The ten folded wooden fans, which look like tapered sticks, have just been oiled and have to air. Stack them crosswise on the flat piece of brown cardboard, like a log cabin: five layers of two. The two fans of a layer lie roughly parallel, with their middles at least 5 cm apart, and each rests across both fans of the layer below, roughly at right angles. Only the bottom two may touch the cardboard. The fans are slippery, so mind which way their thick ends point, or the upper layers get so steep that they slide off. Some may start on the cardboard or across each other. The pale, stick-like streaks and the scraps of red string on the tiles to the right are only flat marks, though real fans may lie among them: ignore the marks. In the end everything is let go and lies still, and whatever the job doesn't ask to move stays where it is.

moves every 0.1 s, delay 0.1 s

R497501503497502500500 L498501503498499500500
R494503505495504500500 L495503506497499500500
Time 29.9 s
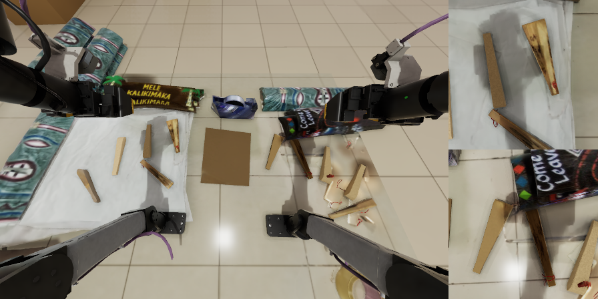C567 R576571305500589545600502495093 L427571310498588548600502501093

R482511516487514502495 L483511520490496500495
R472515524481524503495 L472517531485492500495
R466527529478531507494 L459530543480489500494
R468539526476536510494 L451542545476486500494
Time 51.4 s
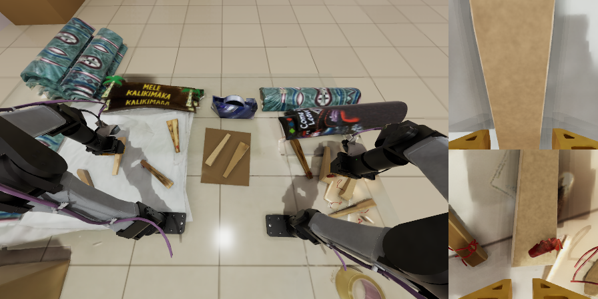C567 R603627282501600502594499467007 L380641308500600499600501510032

R501501500500500500507
R500501500
R500501501
R500501501500500500507
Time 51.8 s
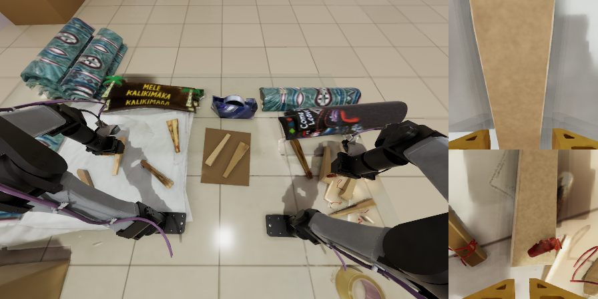C567 R603627282502600502594499467004 L380641308500600499600501510032

hold
hold
R500500500500500500507
hold
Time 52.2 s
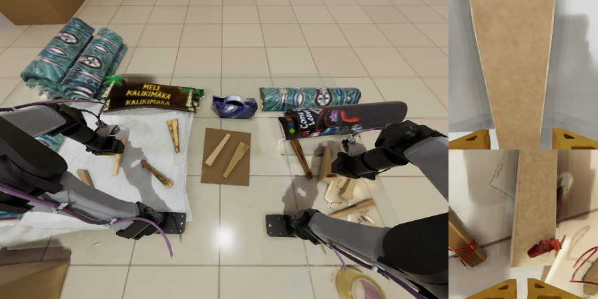C567 R603627282502600502594499467001 L380641308500600499600501510032

hold
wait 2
R500495500500500500517 L498502501501500501500
R500489500500500500517 L497505503
R501473500500500500510 L497506502
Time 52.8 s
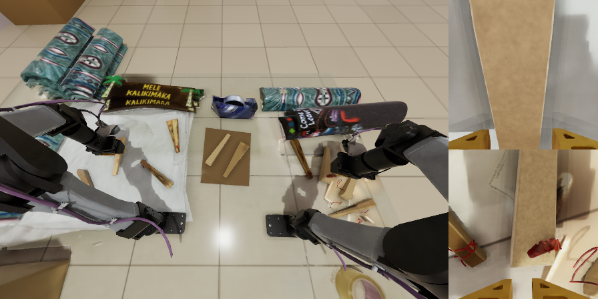C567 R603627282502600502594499467016 L380641308500600499600501510032

R501457501 L498507501
R514458501499505501500 L498508501
R522469497498509502500 L499508501
R543485494495518504510 L498508501
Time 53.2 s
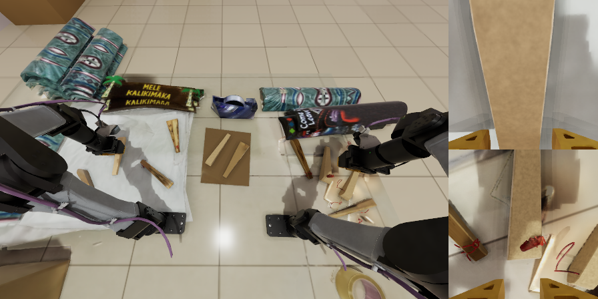C567 R607617285504600505594498465017 L380641308500600499600501510032

R559495494494524506510 L499508500
R565496497495526505522 L499508500
R562495498496525503518 L499508500
R539493497497518503518 L498506501
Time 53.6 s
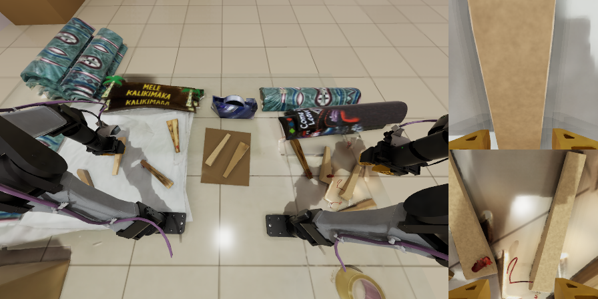C567 R627617284501600501583499445039 L380642308499600499600501510032

R520493496497513503509 L498504501
R503495494497508504505 L499503501
R497495495497505504500 L500503500
R496496495498504503500 L501503499
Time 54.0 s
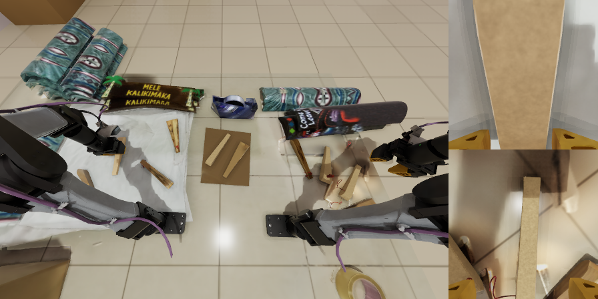C567 R636616285501600499577499436052 L380643308498600500600502510032

R497496495498503502500 L501502499
R498496496498503502500
R498496496499503502500
R499497497499503502500
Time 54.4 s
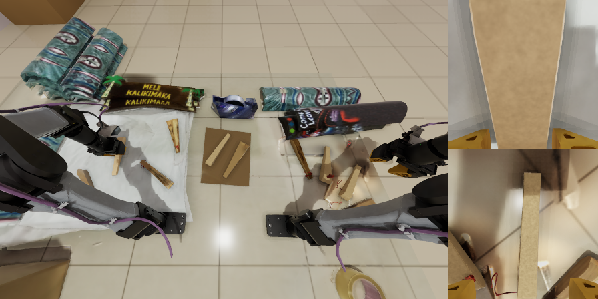C567 R635616284500600498576499435052 L380644308499600500600501510032

R499499497
hold
hold
hold
